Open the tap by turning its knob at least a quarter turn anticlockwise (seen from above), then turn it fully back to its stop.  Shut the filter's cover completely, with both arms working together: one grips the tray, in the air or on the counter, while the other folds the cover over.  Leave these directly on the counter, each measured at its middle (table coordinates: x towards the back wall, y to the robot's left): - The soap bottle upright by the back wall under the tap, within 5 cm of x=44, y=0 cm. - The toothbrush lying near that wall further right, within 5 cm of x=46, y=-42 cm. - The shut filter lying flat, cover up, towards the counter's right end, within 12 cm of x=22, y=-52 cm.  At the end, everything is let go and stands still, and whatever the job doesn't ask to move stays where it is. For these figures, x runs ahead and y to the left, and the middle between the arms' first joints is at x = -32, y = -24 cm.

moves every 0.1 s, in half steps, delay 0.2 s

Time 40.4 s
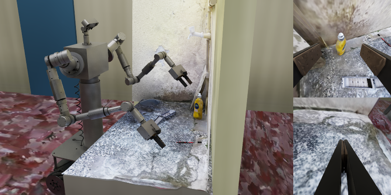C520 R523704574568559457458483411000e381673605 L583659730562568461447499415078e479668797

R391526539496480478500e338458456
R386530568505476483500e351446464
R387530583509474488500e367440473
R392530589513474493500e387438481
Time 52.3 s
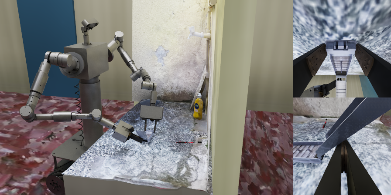C520 R497704598589543487486500401000e344656579 L509715646490590458597500478055e492641765

R506492523 L498504501
R508492523 L498504501
R508492523 L498504501
R506494523 L498504501
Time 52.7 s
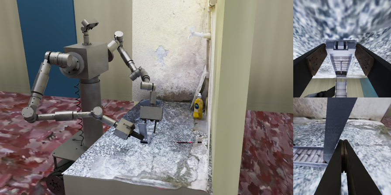C520 R499702602589543487485500401000e346658581 L509716646491592462597500478055e490639762

R507496525 L498504501
R507498525 L499506503
R506500523 L499506503
R508504523 L498504501
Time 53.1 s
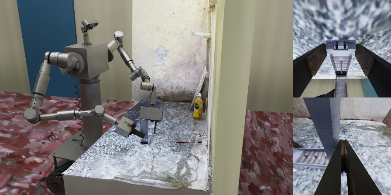C520 R500701607589543487485500401000e347661584 L509717646491592462597500478055e490639762

R508506523 L498504501
R508508523 L498506501
R508510523 L498506501
R508510523 L498506501
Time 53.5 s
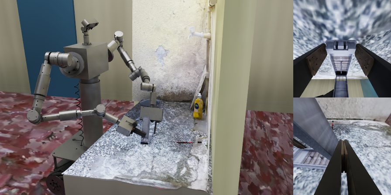C520 R502702612589543487486500401000e349663588 L509718646491592462597500478055e490639762

R508510523 L499504503
R507512521 L497504503
R507514519 L499506503
R506516517 L498506501
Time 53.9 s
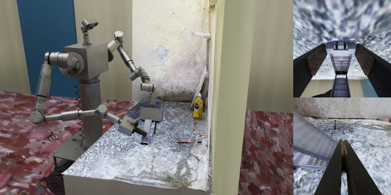C520 R503704616589543487486500401000e351666592 L509718646491592462597500478055e489639762

R506516517 L498506501
R504510511 L498504501
R503510508 L499504503
R503514508 L498504501
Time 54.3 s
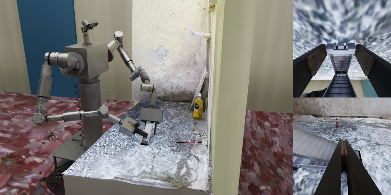C520 R504707619589543487486499401000e352668595 L509719646491592462597500478055e489640761

R503514508 L498504501
R502514506
R501512504
R501512504
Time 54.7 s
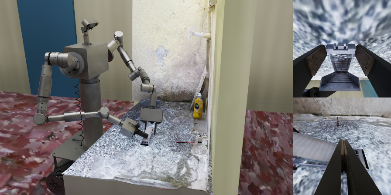C520 R505710621589543487486499401000e352669597 L509719646491592462597500478055e489640761

R501510504
R501510502
R500510500
R500508500
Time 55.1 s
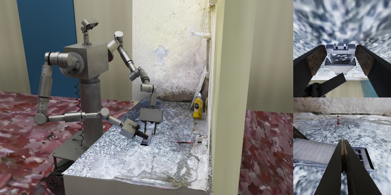C520 R505712621590543487486499401000e352669599 L509720646491592463597500478055e489640761

R500508500
R501506502
R501506502
R500504500
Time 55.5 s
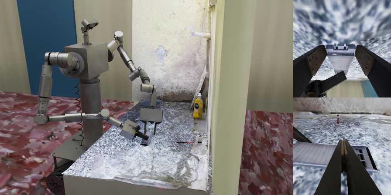C520 R505714621590543487486499401000e352670599 L509720646491592463597501478055e489640761

R500504500
R500504500
R498506501
R500506500 Le506492498
